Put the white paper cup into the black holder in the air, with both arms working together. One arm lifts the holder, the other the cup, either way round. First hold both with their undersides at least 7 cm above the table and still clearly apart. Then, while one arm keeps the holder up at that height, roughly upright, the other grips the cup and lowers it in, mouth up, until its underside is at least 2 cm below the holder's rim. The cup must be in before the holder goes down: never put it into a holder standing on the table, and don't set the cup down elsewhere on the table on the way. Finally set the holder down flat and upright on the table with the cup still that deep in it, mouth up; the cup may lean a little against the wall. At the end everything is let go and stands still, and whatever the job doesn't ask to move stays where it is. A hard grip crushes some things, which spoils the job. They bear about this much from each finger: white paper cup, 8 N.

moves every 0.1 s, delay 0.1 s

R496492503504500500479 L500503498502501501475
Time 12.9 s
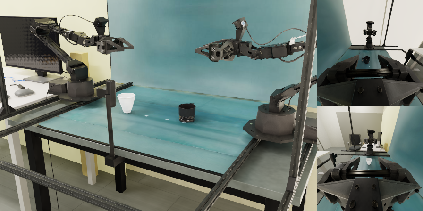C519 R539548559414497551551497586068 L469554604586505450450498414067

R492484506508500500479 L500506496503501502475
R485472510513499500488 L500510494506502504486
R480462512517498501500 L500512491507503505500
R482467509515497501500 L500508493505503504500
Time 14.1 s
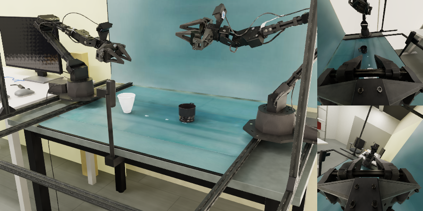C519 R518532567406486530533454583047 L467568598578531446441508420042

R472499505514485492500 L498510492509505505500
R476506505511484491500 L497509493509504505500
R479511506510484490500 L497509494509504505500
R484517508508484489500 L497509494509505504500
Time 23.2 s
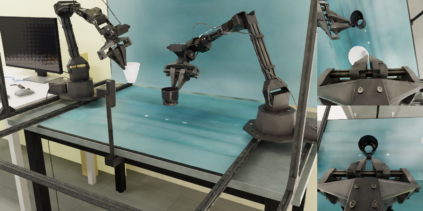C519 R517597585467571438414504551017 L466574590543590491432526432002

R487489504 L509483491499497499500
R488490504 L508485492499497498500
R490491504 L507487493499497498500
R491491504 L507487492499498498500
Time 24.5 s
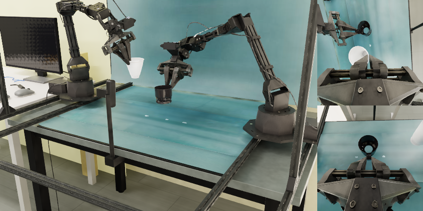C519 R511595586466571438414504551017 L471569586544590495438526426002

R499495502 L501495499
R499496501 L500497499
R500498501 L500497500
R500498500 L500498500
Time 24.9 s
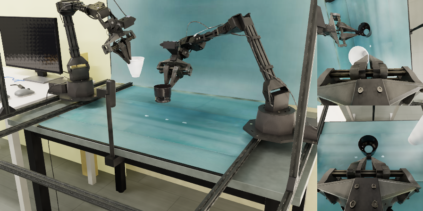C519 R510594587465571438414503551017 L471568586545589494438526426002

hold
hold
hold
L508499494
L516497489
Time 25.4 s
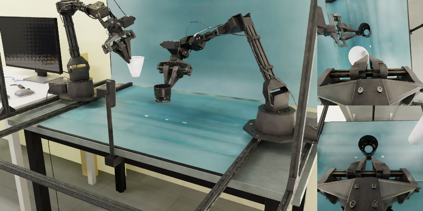C519 R510594587465571438414503551017 L472567586545589493438526426002

L526499483
L533500481500499501500
L533500483
L533501482499499502500
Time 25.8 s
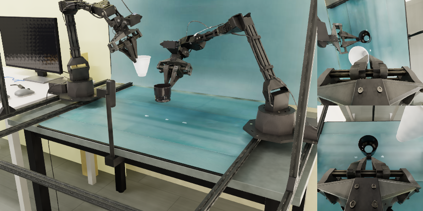C519 R510594587465571438414503551017 L480565579545589493438526426002

L534502480
L532503483
L532509484
L532513483
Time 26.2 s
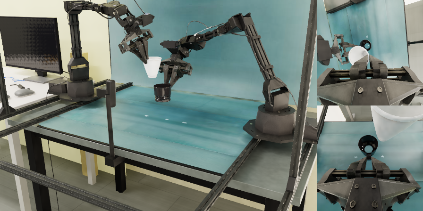C519 R510593587465571439414502551017 L491566572544589492437524426002

L529514485
L520518491
L512521496
L508521499
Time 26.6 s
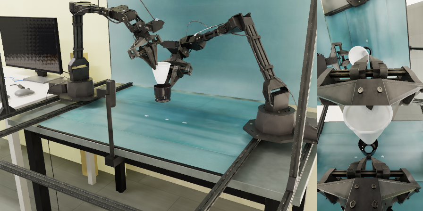C519 R510594587465571438414503551017 L499571567544590492437524426002

L505519503
L503518504
L502517505
L501515505
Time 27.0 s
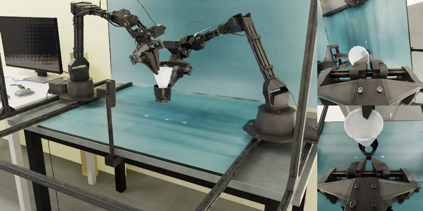C519 R510594586465571438414503551017 L500575566544589491437524426002

L501514506
L501514505
L501514505
L501513506
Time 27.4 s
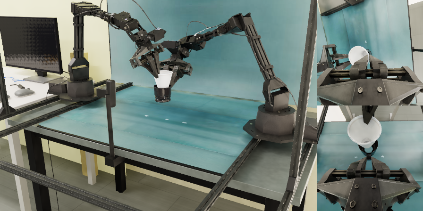C519 R510594586465571438414503551017 L500579565544589491437524426002

L501510506
L501507506
L501506506
L500506505
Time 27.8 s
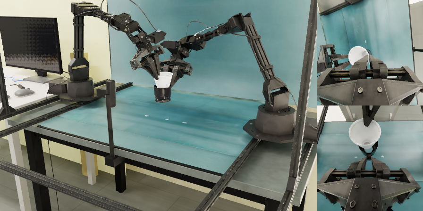C519 R510594586465571438414503551017 L500580566544589491437524426002

L500506505
L501505505
L501504505
L500503503
hold
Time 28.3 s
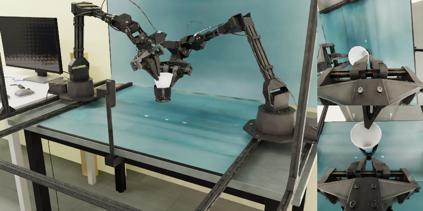C519 R510594586465571438414503551017 L500581567544590492437524426002

hold
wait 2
L499503500
L499506501500500499500
L500507501
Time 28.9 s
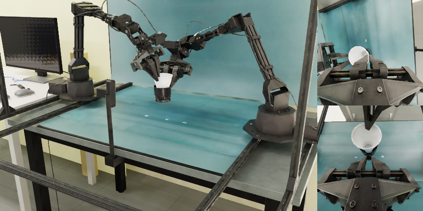C519 R510594586465571438414503551017 L500582567544590492438524426002

L500505501501500498500
L500502500501500499513
L500500500500500499513
L499500499500501500507
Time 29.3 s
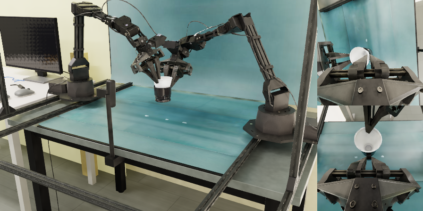C519 R510594587465571438414503551017 L500584568545589493439525425011

hold
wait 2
R499508500 L496494500
R500515500 L494490500
R500529500 L490479501
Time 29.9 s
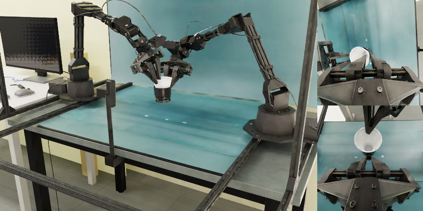C519 R510594587465571439414502552017 L500584568544589494438526425014

R500540500 L487469502
R500535500 L490471500
R501533499 L488468503
R501534499 L484463508
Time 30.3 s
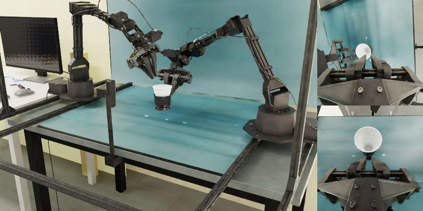C519 R510603587464571439414501552017 L496579570543590495438526426014

R501531499 L485465507
R501528498 L481471511
R501526499 L477476516
R501522498 L475482518
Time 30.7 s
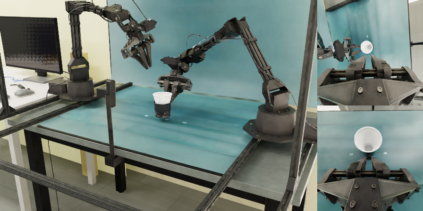C519 R510611587464571439414501552017 L490569573544589494438526425014

R501517498 L477488517
R501512498 L483493512
R502509499 L488496509
R501508498 L493498504
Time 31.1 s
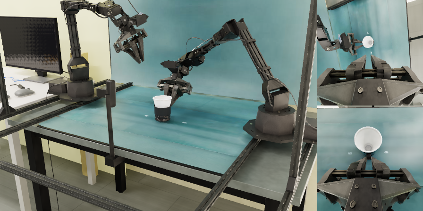C519 R510615587464571439415501552017 L483565579545589493438526426014

R501507498 L496499502
R502507498 L498499500
R502507498
R501506498499500499518
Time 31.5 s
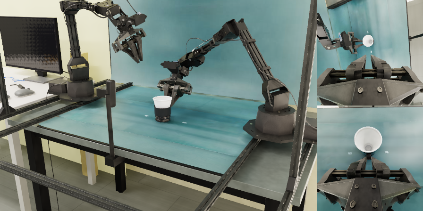C519 R510615587465571439414502552017 L482565580545589493438526426014

R501505499499500499518
R501503499500499499514
hold
hold
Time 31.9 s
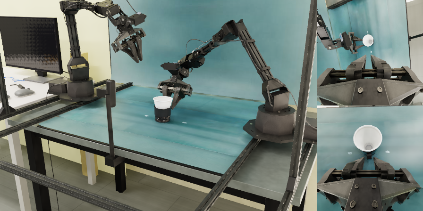C519 R511617586465571439414503552033 L482565580545589493438525426014

hold
hold
R504497507
R508495515
R511487522
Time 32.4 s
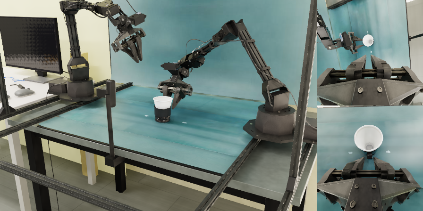C519 R511616586466571438414503551033 L482565580545589493438526426014

R513483525
R512482524
R509485519
R506487514
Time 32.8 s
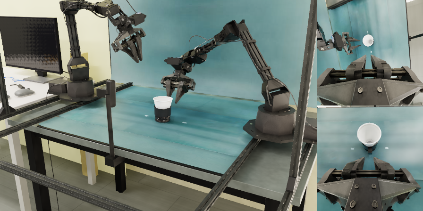C519 R515612593466571438413503550033 L482565580545589493438526426014

R504487511
R503488509
R502488508
R502488509
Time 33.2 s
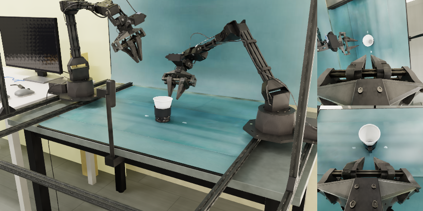C519 R516608595467570437413503550033 L482565580545589493438526426014

R502488508
R502487509
R502489508
R502491507
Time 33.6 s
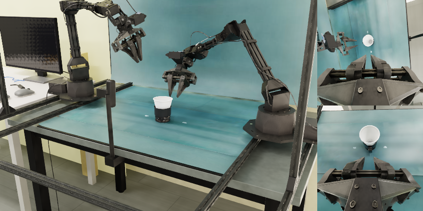C519 R517606596467570437413504550033 L482565580545589493438526426014

R501493506
R500493506
R500493506
R501494504
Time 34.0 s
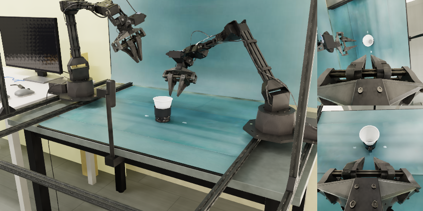C519 R517606597467570437413504550033 L482565580545589493438526426014

R500495503
R499496501
R500496501
R500498501
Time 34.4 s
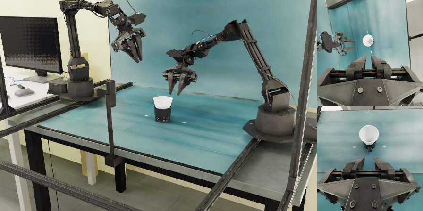C519 R517605598466571438414503551033 L482565580545589493438526426014

hold
hold
hold
hold
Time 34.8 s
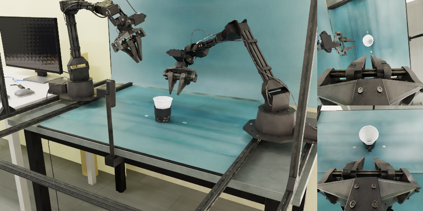C519 R517604598466571438414503551033 L482565580545589493438526426014

hold
hold
hold
hold
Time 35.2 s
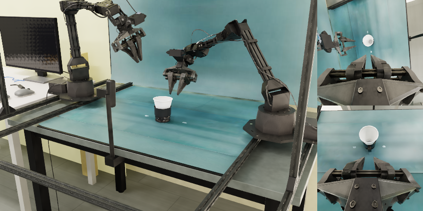C519 R517604598466571438414503551033 L482565580545589493438526426014

hold
hold
hold
hold
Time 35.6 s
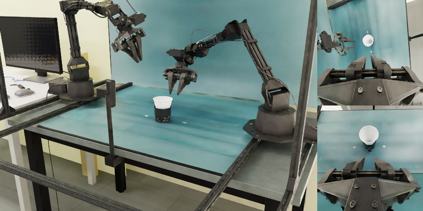C519 R517604598466571438414503551033 L482565580545589493438526426014

done
